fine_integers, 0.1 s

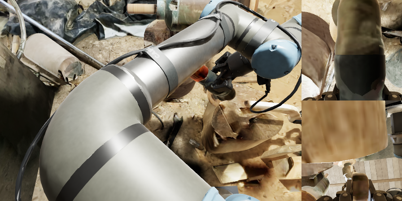R 324 -625 223, 14 99 0, -98 14 16, 23. L 423 -225 385, 11 43 -90, -97 25 0, 53. Camera 79 4 942, 44 -2 -90, -4 -100 1
32359,-62457,22334,-10187,13804,12225,2304,42316,-22525,38505,-16903,21735,3941,5332

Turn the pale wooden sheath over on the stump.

31327,-62180,22515,-7456,16911,16017,0,42339,-22521,38497,-16898,21731,3948,1287
